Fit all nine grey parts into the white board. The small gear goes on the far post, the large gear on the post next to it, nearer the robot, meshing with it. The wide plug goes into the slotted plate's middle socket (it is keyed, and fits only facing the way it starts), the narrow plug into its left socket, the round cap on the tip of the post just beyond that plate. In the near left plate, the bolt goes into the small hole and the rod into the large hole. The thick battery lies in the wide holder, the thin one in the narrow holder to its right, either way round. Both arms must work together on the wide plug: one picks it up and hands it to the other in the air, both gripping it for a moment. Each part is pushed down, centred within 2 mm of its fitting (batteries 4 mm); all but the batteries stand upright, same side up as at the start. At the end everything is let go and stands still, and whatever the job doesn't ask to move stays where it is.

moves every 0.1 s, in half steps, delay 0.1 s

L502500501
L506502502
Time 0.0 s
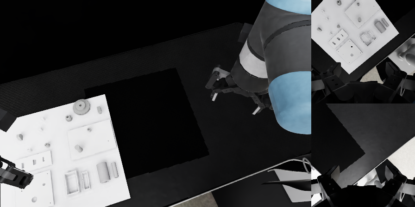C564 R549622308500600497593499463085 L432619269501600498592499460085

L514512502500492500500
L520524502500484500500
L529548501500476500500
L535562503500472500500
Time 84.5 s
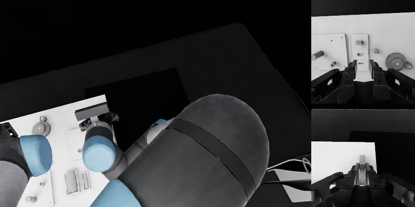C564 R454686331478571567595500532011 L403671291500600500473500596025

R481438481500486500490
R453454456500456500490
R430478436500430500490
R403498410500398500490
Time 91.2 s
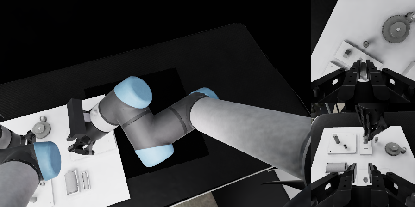C564 R442663297432571481473500596024 L404681291500600500564499576011

L494520498499574502490
L497514497500548500490
L499510497498534499490
L499506497498514499490
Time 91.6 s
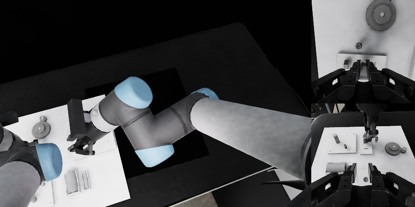C564 R442663297432571481473500596024 L404684291500600500594500534011

L498506499
hold
hold
hold
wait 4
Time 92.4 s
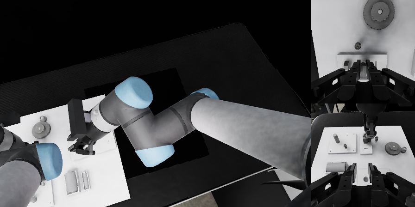C564 R442663297432571481473500596024 L404685291500600499595500530011

L501500503
L501502503
L501504503
L499504502
hold
L500504500
hold
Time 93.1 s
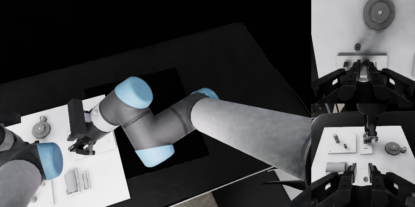C564 R442663297432571481473500596024 L404685291500600499595500530011

L500504500
hold
hold
L500500500
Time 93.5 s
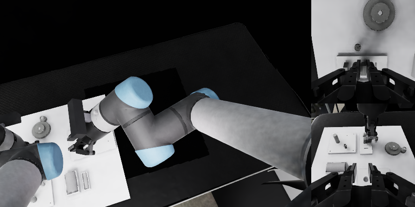C564 R442663297432571481473500596024 L403685291500600499595500530011

L500500500
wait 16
L500498500
L500494500
L500494500
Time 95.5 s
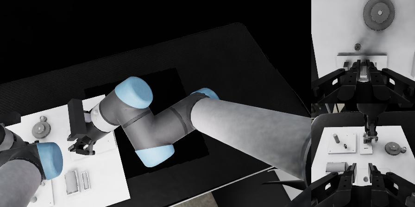C564 R442663297432571481473500596024 L403685291500600499595500530011

L500496500
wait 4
L502502501
L502504501
L500504500
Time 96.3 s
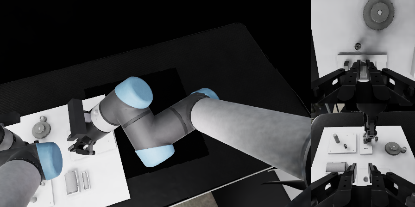C564 R442663297432571481473500596024 L404685291500600499595500530011

L500506500
L501508498
L501508498
L501508498
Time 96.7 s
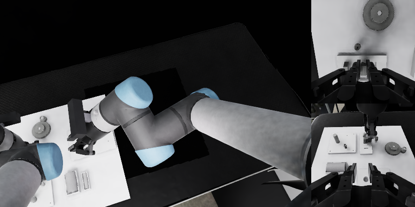C564 R442663297432571481473500596024 L404685291500600500595500530011

L501508498
L501508498
L501506498
L501506498
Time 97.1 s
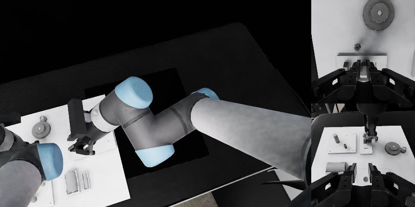C564 R442663297432571481473500596024 L404685291500600500595500530011

L501504498
hold
hold
hold
L500502500
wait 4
L500504500
L500506500
L500508500
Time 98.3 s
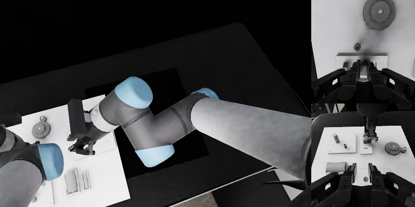C564 R442663297432571481473500596024 L404686291500600499595500530011

L500506500
L500506500
L500504500
hold
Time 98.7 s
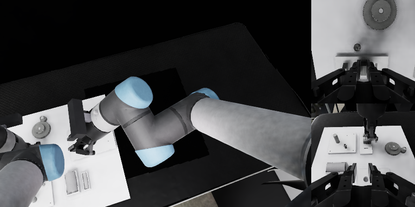C564 R442663297432571481473500596024 L404687291500600499595500530011

hold
hold
hold
L500500500500500500514
L500500500500500500510
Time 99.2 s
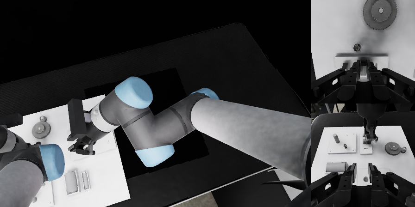C564 R442663297432571481473500596024 L404688291500600499595500530011

L500500500500500500510
hold
L500490500
L500480500
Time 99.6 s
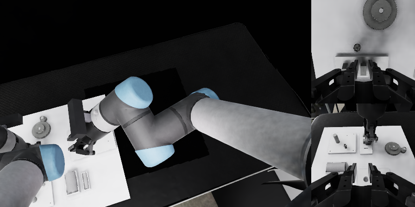C564 R442663297432571481473500596024 L404688291500600499595500530021

L499454502
L499434502
L485416495
L469414486
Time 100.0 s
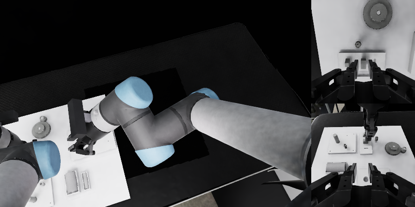C564 R442663297432571481473500596024 L404680290501600498595500530021

L440426472
L422440461
L428464462
L444478472
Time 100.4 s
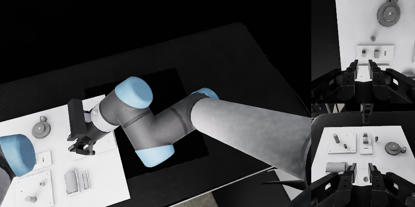C564 R442663297432571481473500596024 L393669285501600499595500530021

L472490489
L487492496
L497494501
L497494501
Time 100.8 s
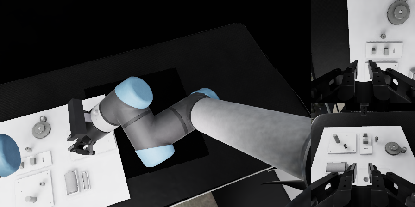C564 R442663297432571481473500596024 L388667282501600499595500530021

L497494501
L497496501
L497496501
hold
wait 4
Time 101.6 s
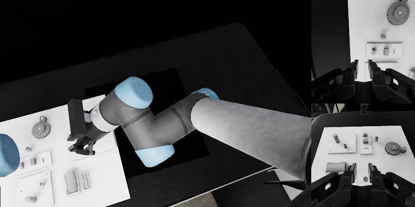C564 R442663297432571481473500596024 L388667282500600499595500530021

hold
hold
hold
hold
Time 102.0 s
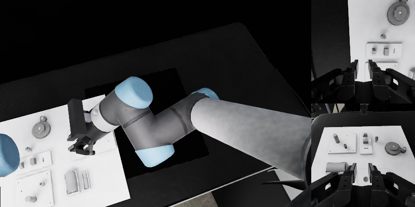C564 R442663297432571481473500596024 L388667282500600499595500530021

hold
hold
hold
hold
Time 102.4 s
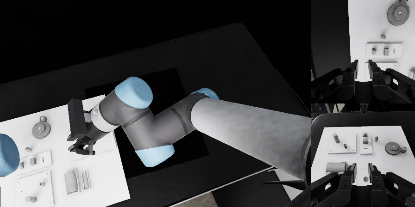C564 R442663297432571481473500596024 L388667282500600499595500530021

done
